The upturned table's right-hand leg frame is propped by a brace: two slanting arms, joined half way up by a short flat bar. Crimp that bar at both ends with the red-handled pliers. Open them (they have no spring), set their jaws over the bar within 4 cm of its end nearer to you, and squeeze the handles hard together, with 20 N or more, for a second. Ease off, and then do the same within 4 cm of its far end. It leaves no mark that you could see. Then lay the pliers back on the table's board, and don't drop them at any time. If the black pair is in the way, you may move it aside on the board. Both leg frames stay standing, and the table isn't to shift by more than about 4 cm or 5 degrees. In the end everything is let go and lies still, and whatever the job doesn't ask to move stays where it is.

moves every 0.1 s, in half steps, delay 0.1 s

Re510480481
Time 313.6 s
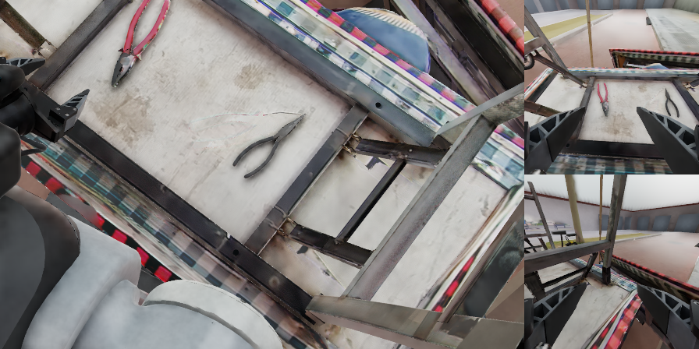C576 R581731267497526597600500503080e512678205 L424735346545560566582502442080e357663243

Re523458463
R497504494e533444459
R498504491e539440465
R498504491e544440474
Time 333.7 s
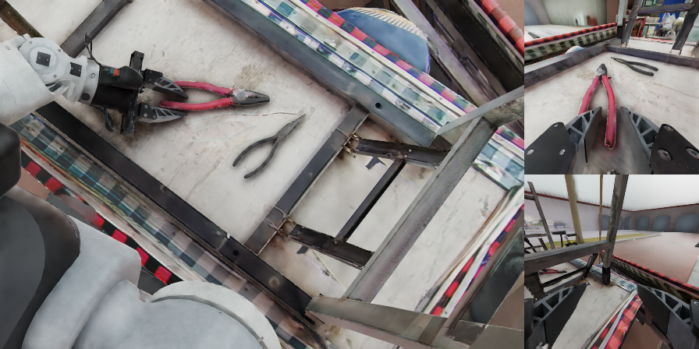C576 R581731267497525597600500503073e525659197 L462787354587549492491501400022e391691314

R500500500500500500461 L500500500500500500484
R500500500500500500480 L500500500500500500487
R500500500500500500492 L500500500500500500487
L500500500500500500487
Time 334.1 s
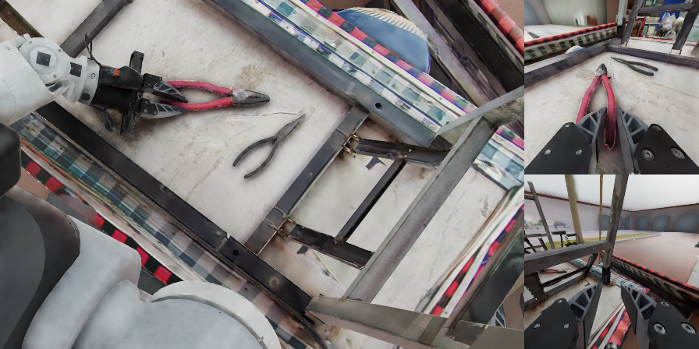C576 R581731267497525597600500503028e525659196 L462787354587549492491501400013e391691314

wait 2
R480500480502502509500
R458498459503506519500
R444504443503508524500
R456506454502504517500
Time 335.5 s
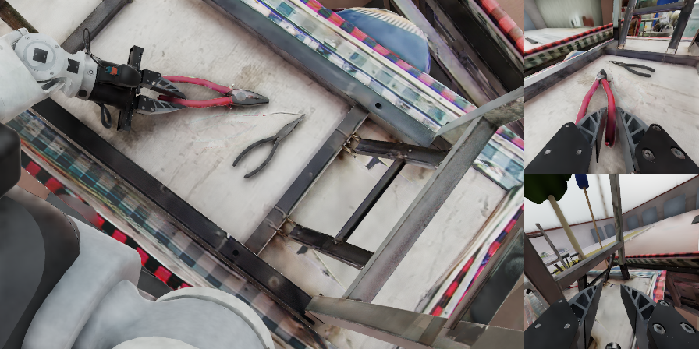C576 R555729248501516599593536494028e509654183 L461782354586551492484511402013e384692308

R432496472505510530500 L507448493526516499490
R440498475504508526500 L509452495521514497490
R437498481506508527500 L509452495523514496490
R430494488508510530500 L510448493527516497490
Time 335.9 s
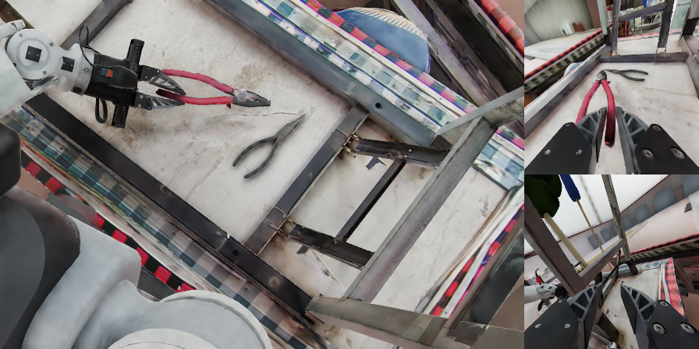C576 R545728245504512599585551490028e502652180 L462774354585552491476525406013e377692304

R441496491506508524500 L510456493521512497490
R442496495506510524500 L512456492521512497490
R435492499508510530500 L512450489527516497490
R445496498506508524500 L512458492519512497490
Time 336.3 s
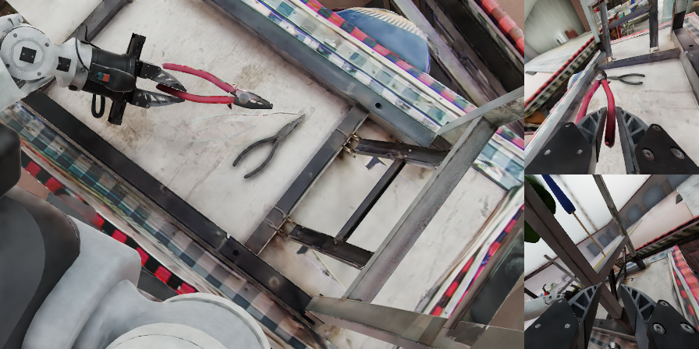C576 R531727244509508599571569488028e495649177 L464765352584553492465542416013e370690301

R449494506506508524500 L515458489520514495490
R440492514507512532500 L516454485527518497490
R450496510504508523500 L516460488520512495490
R453494513504508523500 L518460487520512495490
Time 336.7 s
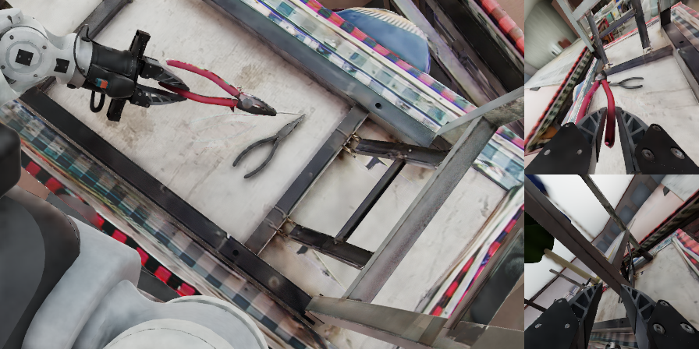C576 R522726246513506599559580488028e490647176 L466758350584553491459553426013e367689300

R446492524507510532500 L519456483527516497490
R455494519506508524500 L518462487519512497490
R460492525506508522500 L521464484520514495490
R454492536508512530500 L521460481527518497490
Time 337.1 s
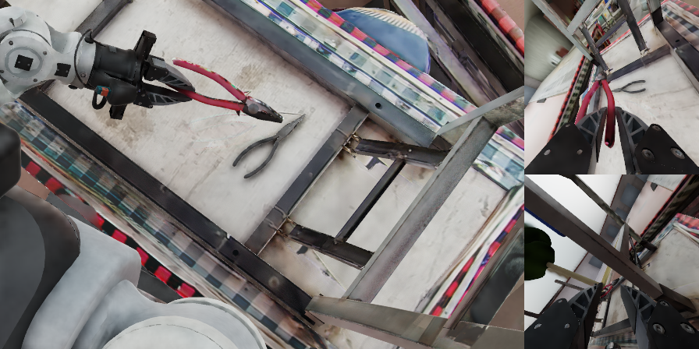C576 R514725250517505598544589488028e485645175 L468752348584554492453564439013e364688299

R460492528506508524500 L519464483519512497490
R466492531504508523500 L521466481520512495490
R461492543507510529500e467500502 L525464477527516497490
R466492533507508523500e470502503 L524468479517512495490
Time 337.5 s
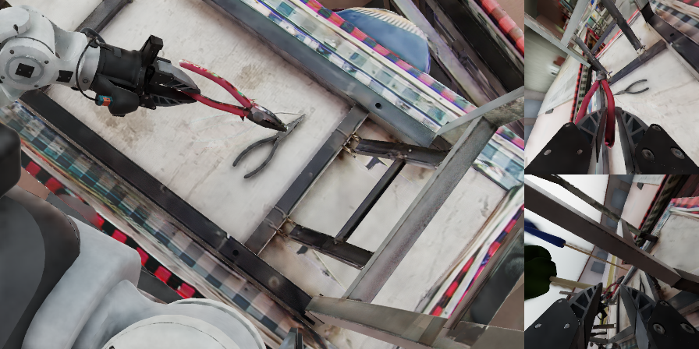C576 R506723257522505597526596490028e481644175 L472747345583555493448573455013e362687298

R472492538507510523500 L525468480517512495490
R470492554508510530500 L528468477527516497490
R475490544507508523500 L525468477520514495490
R482490546506508522500 L527470476517512495490
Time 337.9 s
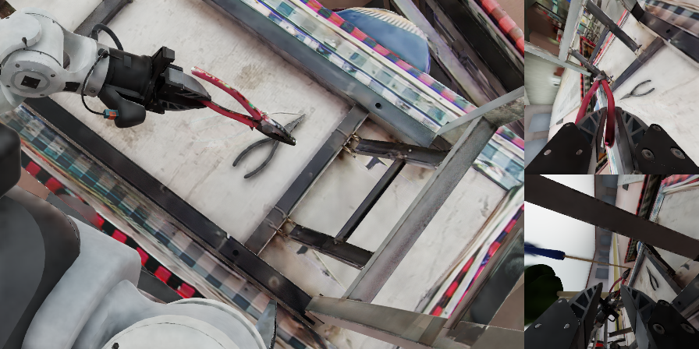C576 R499722265527505596507600493028e476645175 L476742341583555493445579472013e361686298

R478492557507510529500 L530470473524516497490
R480488550509508522500 L528470475520514495490
R487490552509508522500 L530472476520512495490
R489492563507510529500 L533472473524514497490
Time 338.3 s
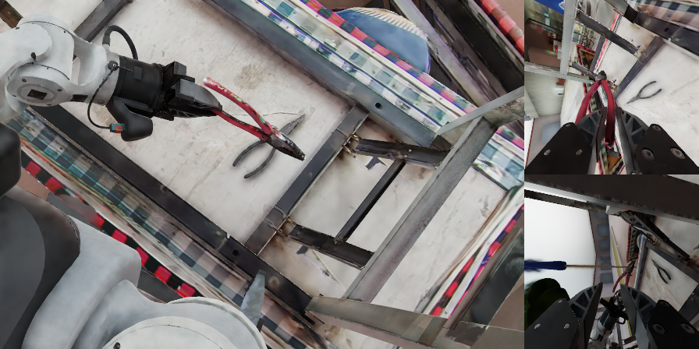C576 R496721275532506595490599497028e473647176 L481738336583556493444582490013e362686298

R491488556507508523500 L531472472517514495490
R497488556509508522500e495524510 L534472472519514494490
R498492566508510527500e496532514 L538474471526514496490
R499488562509508522500 L537474469520512495490
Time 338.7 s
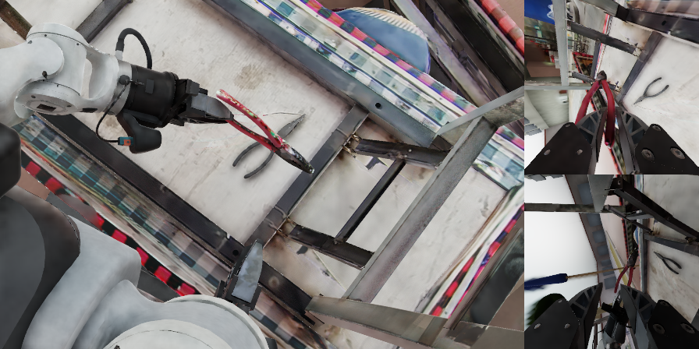C576 R494720288537509592469595503028e471652179 L487735330582557495444582511013e363687299

R507488561509508522500 L537474469517512495490
R509492564509508525500 L536478471520514495490
R509486564509508522500 L537476469520514495490
R506490540505506512500 L524482481512508495490
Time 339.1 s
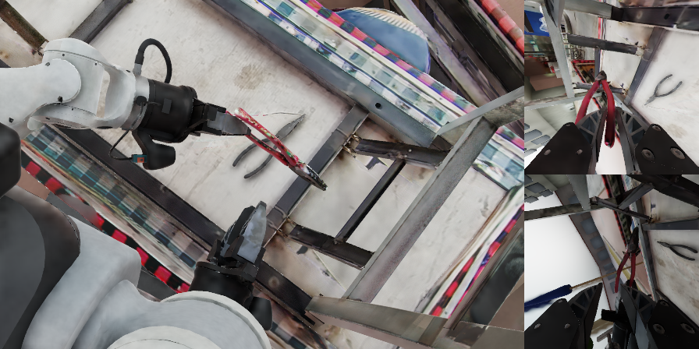C576 R495719298540511591457590508028e469657182 L492733325582557495446580525013e365688300

R507492532504504510500 L521484484509506495490
R510498532504504513500 L519486485510506496490
R511492533505504512500 L522484483509506498490
R508494527505504509500 L521484487507504496490
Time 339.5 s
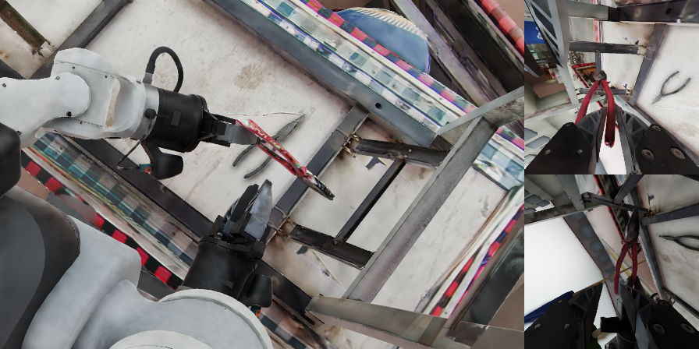C576 R497718305542513590449585512028e467661184 L495732322582557495448578534013e367689300

R506494522504504507500 L516486491506504497490
R503496519503502506500 L513488491504504496490
R503498516501502504500 L513488494504504496490
R505498514501502504500 L512488492
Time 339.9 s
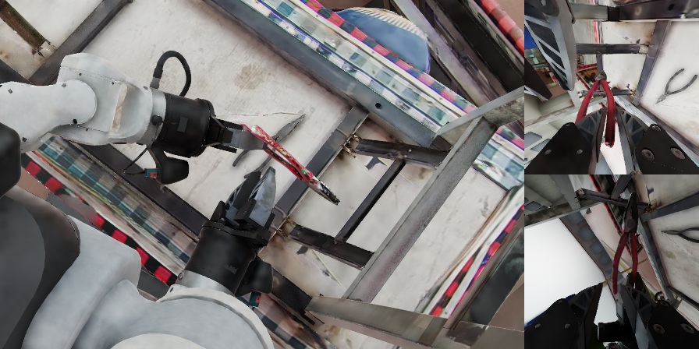C576 R498718308543513590446583514028e466664186 L497731320582557495449577539013e368689301

R504498513 L509490495503502497490
R504496513501502504500 L509492495504502499490
R502498511503502506500 L510490493
R502498509 L510490496
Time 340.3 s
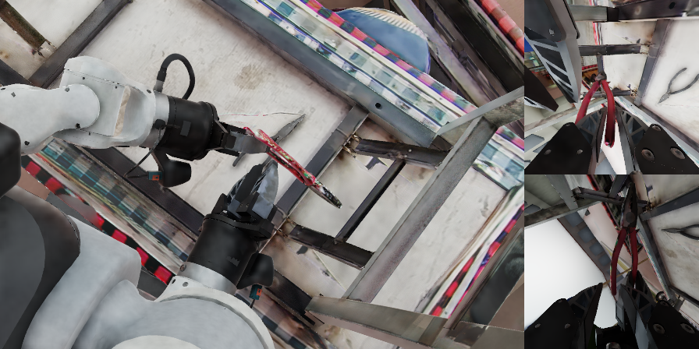C576 R498717311543514589443581515028e466665187 L498731319582557495450576541013e369689301

L507490499
L506490500
L503492500
L503492500
L503492500
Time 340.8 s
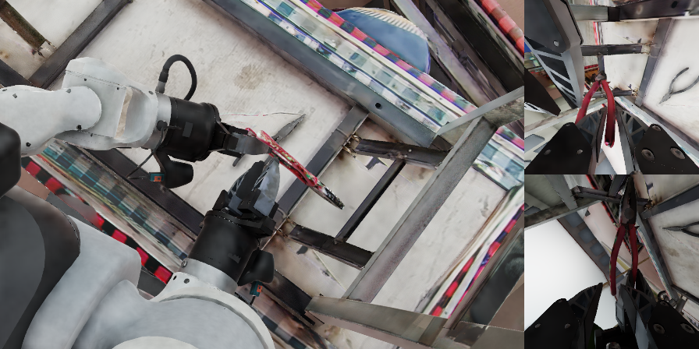C576 R499717311543513589443580516028e466666188 L499730319582557495450576542013e369690301

L503494500
hold
hold
hold
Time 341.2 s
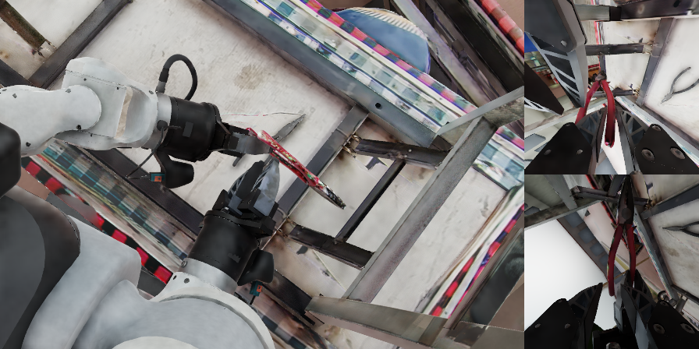C576 R499717312543513589443580516028e466666188 L499730319583556495451576542013e369690301

hold
R506500513500500497495 L500500500497506503490
R514500525500500497495 L499502499496510504490
R516498526 L498504504497508505490
R516498521 L497506505497506505490
R515502516 L498504504497504503490
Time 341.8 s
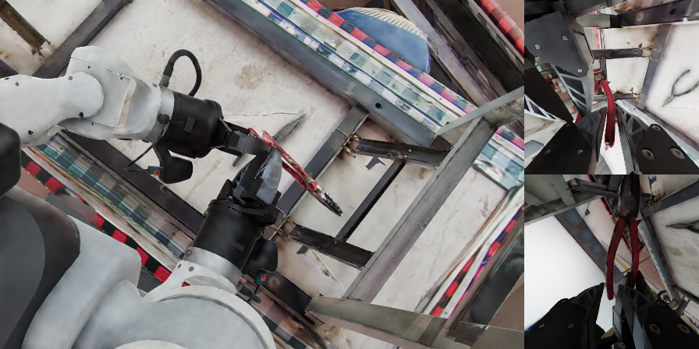C576 R500717316543513589443581516024e466669190 L499729318581558489451577542013e370690303

R513502515 L498504504497504503490
R511502512 L499504501
R509500510 L498502504500502503490
R509500508 L497504503497502503490
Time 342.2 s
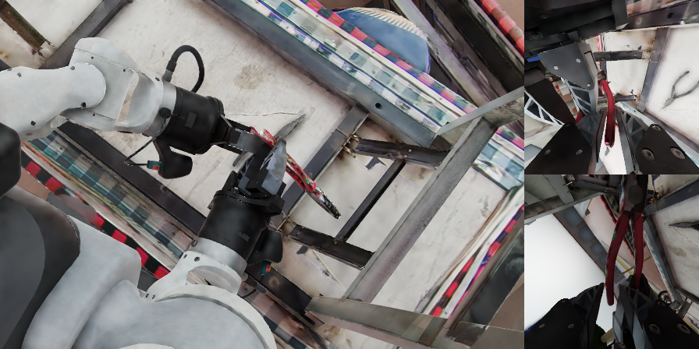C576 R501718319543513589443581516024e466671192 L499729318580558486452577542013e371690305

R509502508 L499504501
R509504508
R507502507
R505500503
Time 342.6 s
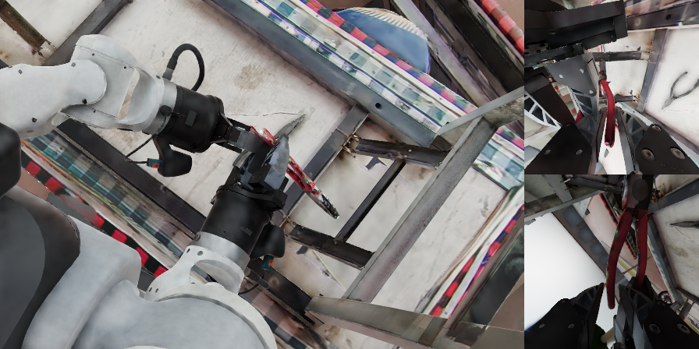C576 R502718320543513589443581516024e467673193 L499730319579559485451577542013e372690305

R506500500
R504502499
R504502499
hold
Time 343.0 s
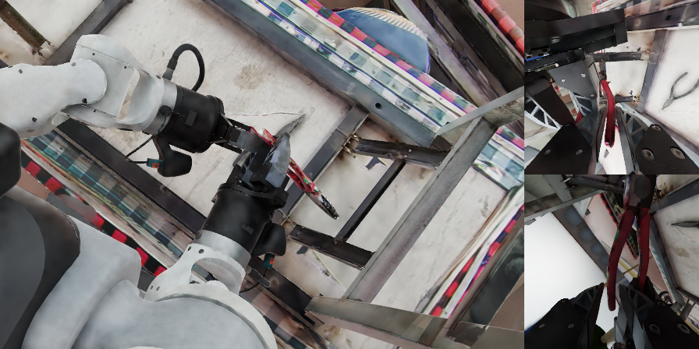C576 R502718321543513589443581516024e467673194 L499730318579559484451577541013e372690305

hold
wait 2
R500500500500502500476
R500500500500502500476
R499500501501500499488
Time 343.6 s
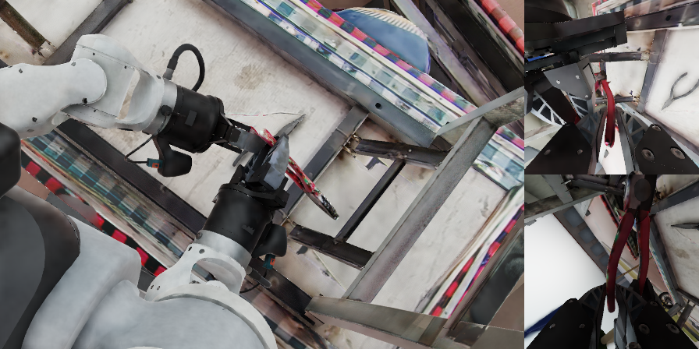C576 R503719320544513589444581516013e466673194 L499730318579559484451577541013e372690305

R500500500501500499488
R504494499501500499488 L496508504
R509488498503502500490 L493518507499500499490
R512486492507502505490 L488526505495502491490
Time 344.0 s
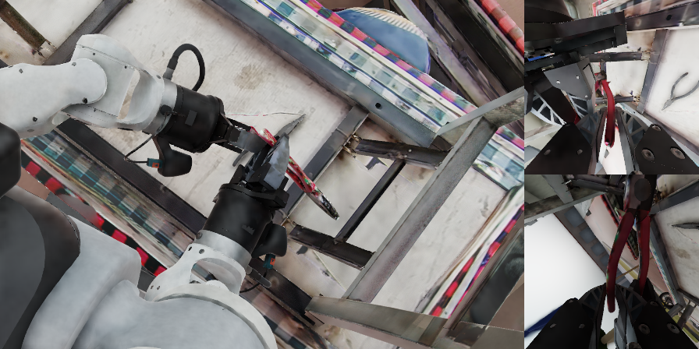C576 R503718320544512589444581517013e466673194 L499730318580558484452578541013e371690305

R512486489509500508490 L484534506494502487490
R511488488509500510490 L483540505492502485490
R513490488509500510490 L484542503492502485490
R513490488509500508490 L484542503492500488490
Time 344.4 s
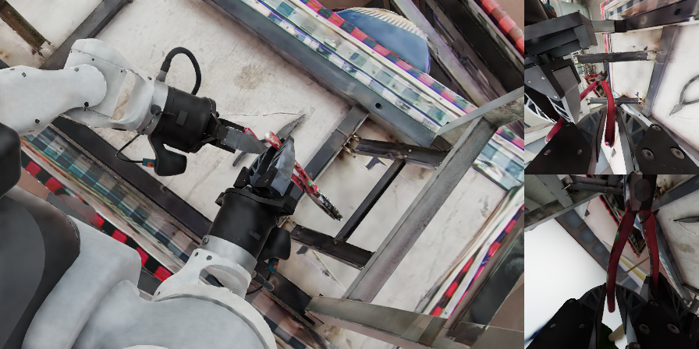C576 R505717319543510590438576521013e467672192 L498733319586546479464585537013e369688306

R512490489508502506490 L486538502495500491490
R510490491507502505490 L486534502496500493490
R509490495 L487528504
R509490495504500502490 L489524502500500500490
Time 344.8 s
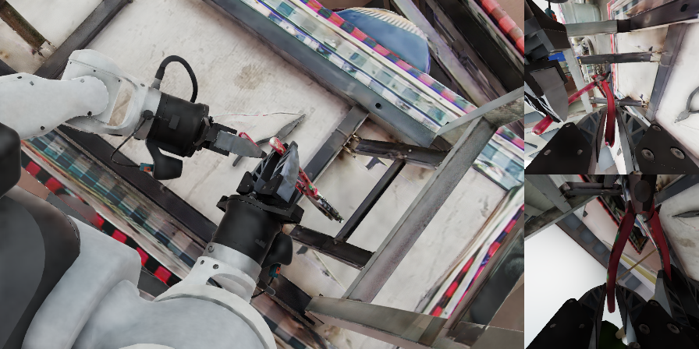C576 R506716317543509590434572524013e468671191 L497737318590536477473590533013e369688307

R510490496 L490524504499500499490
R510490496504502502490 L489528502499500499490
R512490495505502503490 L490528501499500499490
R512488495505502503490 L490526501499500499490
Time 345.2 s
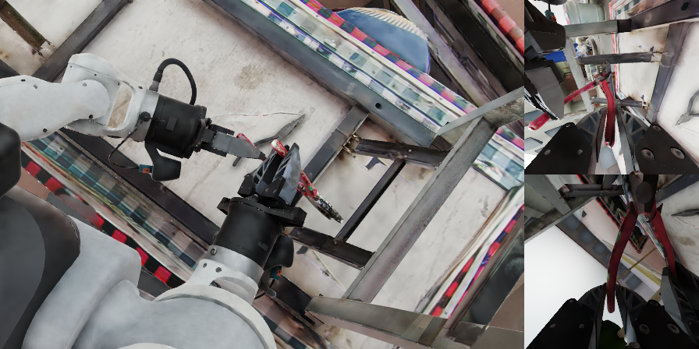C576 R506716316542509590433570525013e468671191 L497739319592532476477592532013e370688307

R510488496 L490524501499500499490
R509490498 L491520502
R507490499 L493518501
R507490499 L491518502503500506490
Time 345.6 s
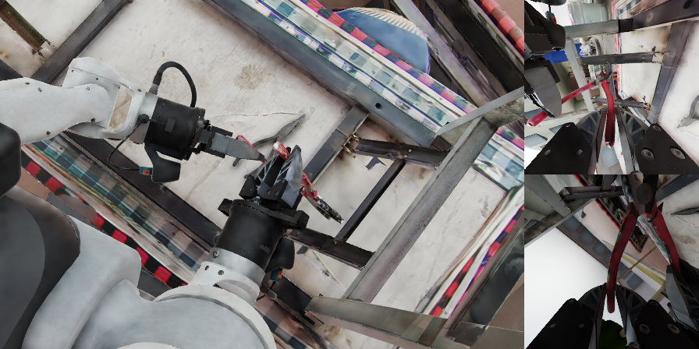C576 R507716315543509590432568526013e468670190 L497740318593528475480593530013e370689307

R507490499 L491518502503500506490
R507490502 L491516502
R506492500 L491516502
R506492500 L491516502
R506492500 L491518502
R504494502 L490518504
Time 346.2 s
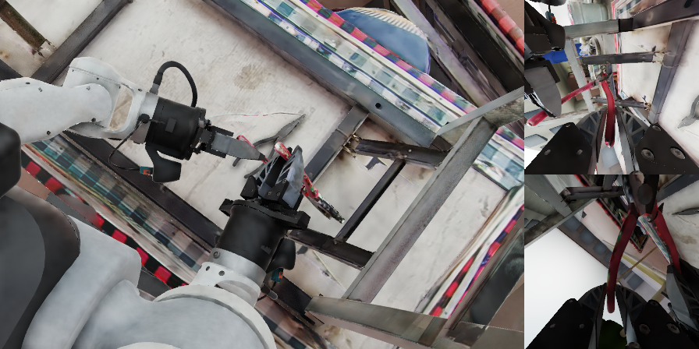C576 R507715315543508590432568526013e468670190 L497740318593528475480593530013e371689307

R504494502 L489518502
R503496500 L489518502
R503504497501500504490 L496516493496500504490
R505514493498500510490 L505514485491500502490
R509520489497500508490 L508520482494500503490
R511520488 L509520484
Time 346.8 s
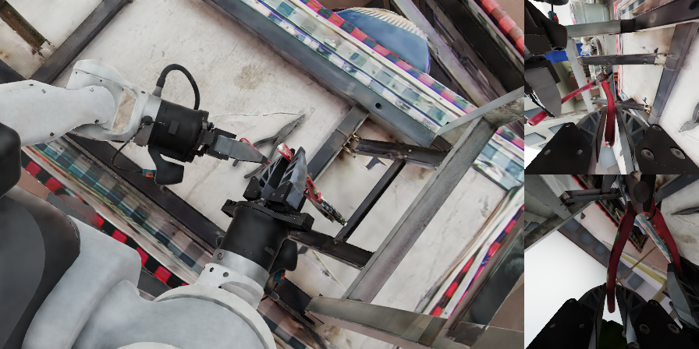C576 R509716315543509590430566527013e469670190 L498740317593528475480594528013e372689307

R512520487 L509522484
R512520487 L509522484
R499524493494498500490 L508506488
R486526499493498498490 L505492490503502503490
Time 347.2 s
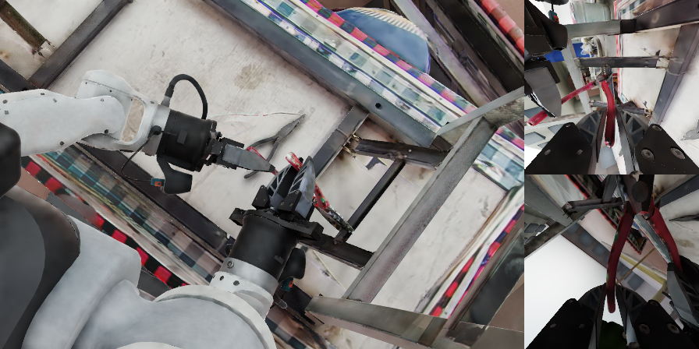C576 R511719312543510590430566526013e470670189 L501743315593528475479594527013e374690306

R483524502493498498490 L503488492
R480526502492496500490 L503484492501502501490
R479528503490496501490 L505480490
R479528503490496501490 L508478491501502499490
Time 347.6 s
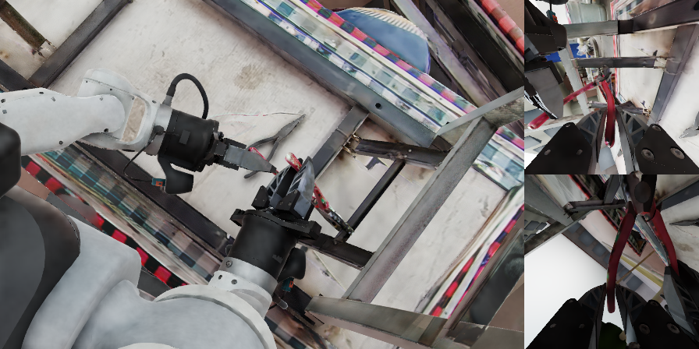C576 R511720313543510590432569525013e470670190 L501742314592532475476593529013e374690306

R479528500491496502490 L508476491
R477530499491496502490 L509474489501502499490
R476534500491496502490 L511474488
R476532500491496502490 L511470488
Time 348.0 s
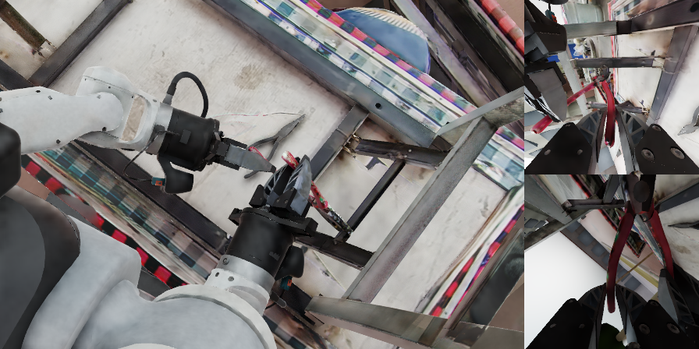C576 R510721314543511590433571523013e470671190 L501742314590535476473591531013e373690306

R477528499491496502490 L511472488497502494490
R482526498493496504490 L511474488497502494490
R482526498493496504490 L511474488499502493490
R480526496493496504490 L511474488499502493490
